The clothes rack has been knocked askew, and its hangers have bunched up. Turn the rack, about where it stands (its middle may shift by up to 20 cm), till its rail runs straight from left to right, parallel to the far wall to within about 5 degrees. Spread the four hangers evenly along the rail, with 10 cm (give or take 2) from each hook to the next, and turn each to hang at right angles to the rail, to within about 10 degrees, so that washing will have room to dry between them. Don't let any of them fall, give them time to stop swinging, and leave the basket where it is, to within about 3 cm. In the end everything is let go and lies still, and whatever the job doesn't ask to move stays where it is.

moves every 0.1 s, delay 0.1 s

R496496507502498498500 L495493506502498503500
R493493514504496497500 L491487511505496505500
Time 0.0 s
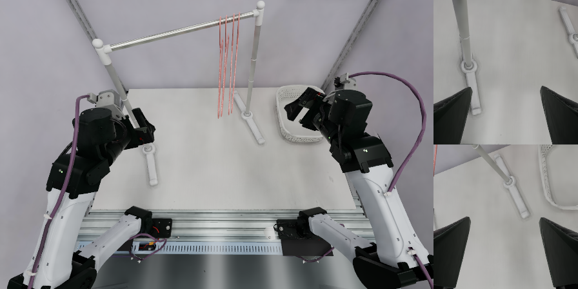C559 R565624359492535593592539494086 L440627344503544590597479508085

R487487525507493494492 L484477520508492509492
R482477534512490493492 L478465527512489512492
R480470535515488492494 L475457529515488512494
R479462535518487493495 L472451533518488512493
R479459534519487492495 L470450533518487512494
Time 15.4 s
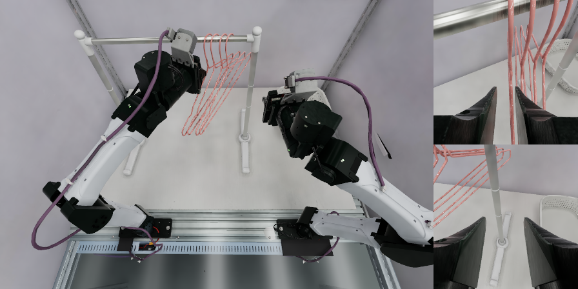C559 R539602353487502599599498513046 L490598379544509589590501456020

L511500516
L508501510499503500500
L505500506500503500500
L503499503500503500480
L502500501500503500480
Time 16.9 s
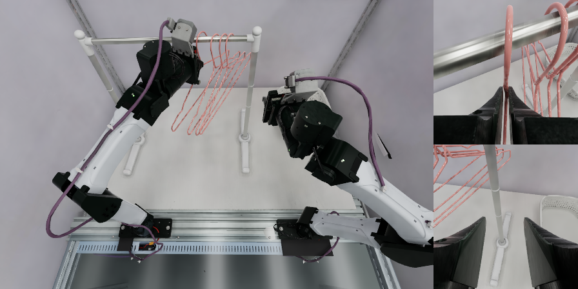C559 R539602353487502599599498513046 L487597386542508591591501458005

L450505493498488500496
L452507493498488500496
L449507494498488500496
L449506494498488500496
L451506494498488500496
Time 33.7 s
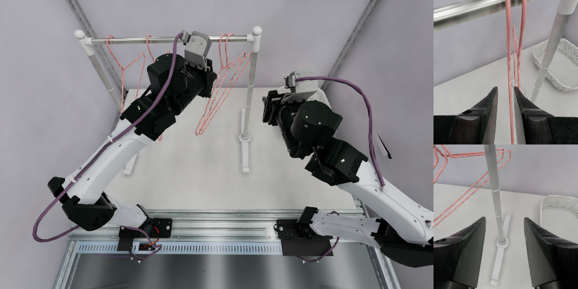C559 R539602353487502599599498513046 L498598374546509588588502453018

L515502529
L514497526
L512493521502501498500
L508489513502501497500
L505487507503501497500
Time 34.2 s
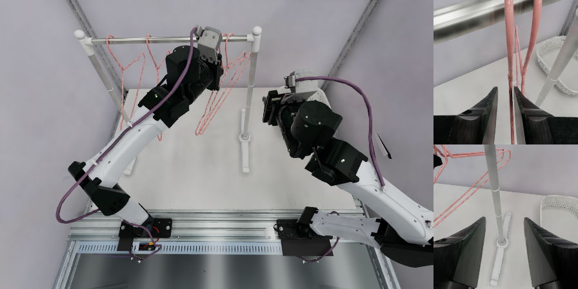C559 R539602353487502599599498513046 L504602384545513588589502454018

L502489503503501497483
L501492501502501498483
L501492501502501498490
L501493501
L501492500
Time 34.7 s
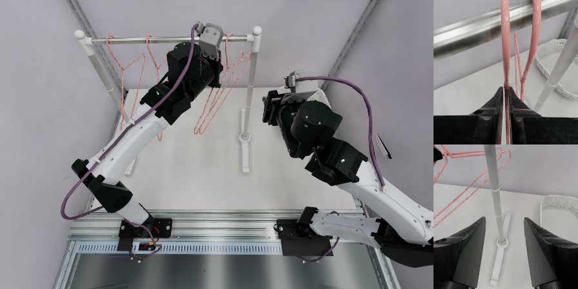C559 R539602353487502599599498513046 L504601385546512588589502454004

L500493500
L495492500502498498497
L490492500502495498497
L478491500502488498497
L466490500502482498497
L454491499502475499497
L446492497501471499497
L443496495500470499497
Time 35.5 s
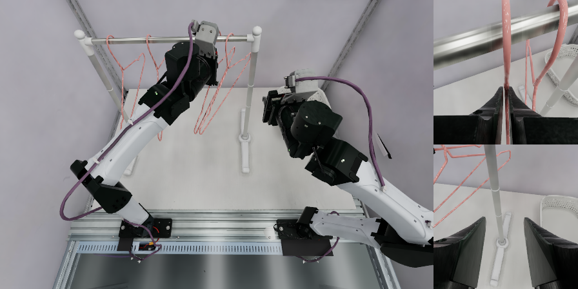C559 R539602353487502599599498513046 L499599387535510593594502465004

L443500493500470499497
L449505493499473500497
L454508493498476500497
L464506494499481500497
L470506493499485500497
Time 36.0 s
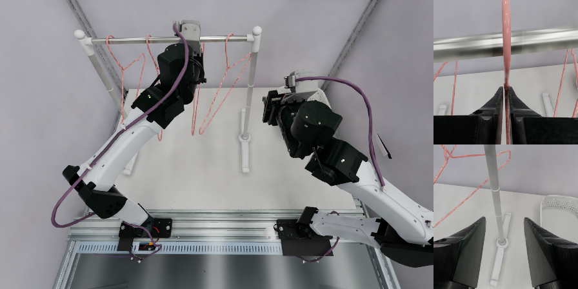C559 R539602353487502599599498513046 L484597387507508599600502492004

L477505493499489500497
L483503493499492500497
L486502493499494499527
L488502493499496500527
L489502493499497500523
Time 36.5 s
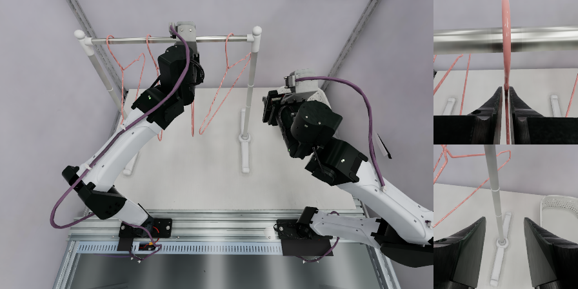C559 R539602353487502599599498513046 L480598387499508600600502501017

L490502493499497500500
L491503494499497500500
L494505496
L498508499
L501508491498500502500
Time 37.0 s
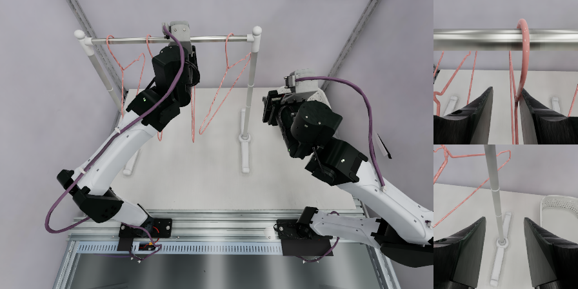C559 R539602353487502599599498513046 L477597385496507600600500504030

L503505480
L505501466499502501500
L507494455500504500500
L507492454501504499500
L516495460501506499500
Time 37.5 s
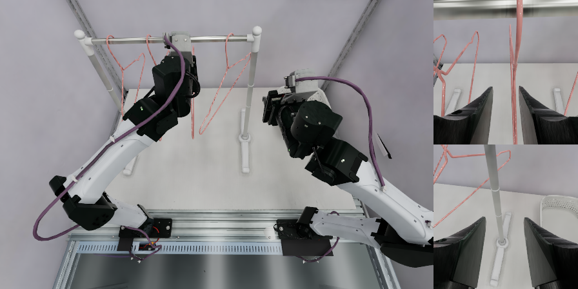C559 R539602353487502599599498513046 L477598376497509600600502503030

L527499467500508500500
L534504475499509501500
L542506484498511502506
L546506492498512502506
L548505497499512502505
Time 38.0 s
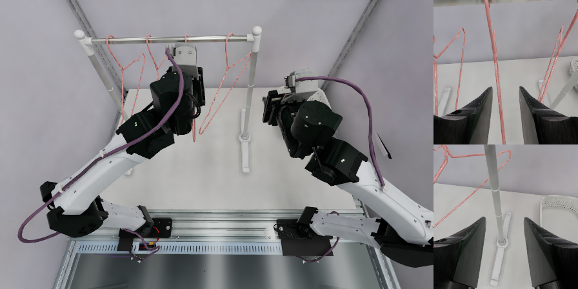C559 R539602353487502599599498513046 L485596364507507599600501493033

L549502505499513501500
L545497509500513500500
L539492511501512499500
L534491510502512498500
L529492508502510498500
